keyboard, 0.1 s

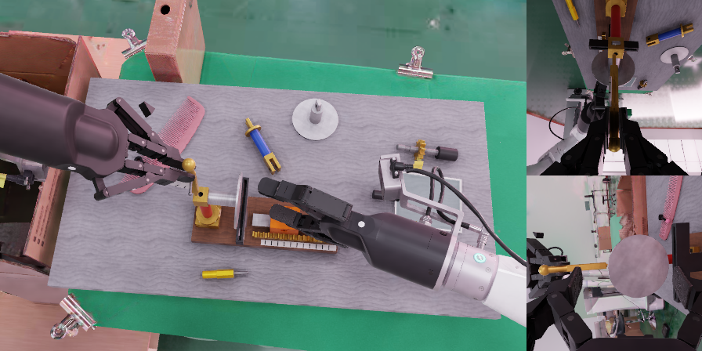R 2 673 210, -90 18 40, 16 98 -7, 90. L -94 591 218, 73 69 -2, 3 1 100, 10. Camera 990, 0 94 34, 100 0 0

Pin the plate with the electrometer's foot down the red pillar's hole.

L> f1 x10
